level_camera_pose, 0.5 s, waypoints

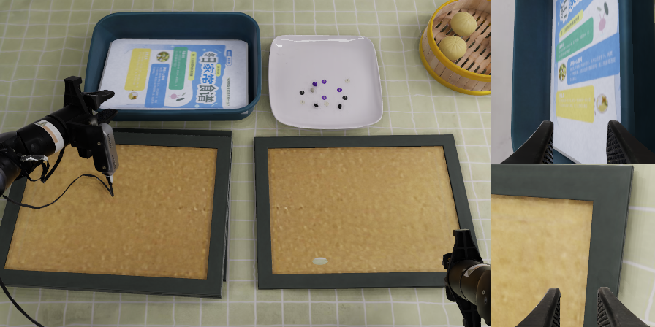R 342 791 165, 10 93 35, 8 34 -94, 20. L -249 745 457, 45 51 73, -1 82 -57, 29. Camera 866, 0 91 41, 100 0 0
R586698291510593535508534406020 L438686364545551573499582443029

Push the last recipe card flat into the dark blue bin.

L430682378526549583515583447030
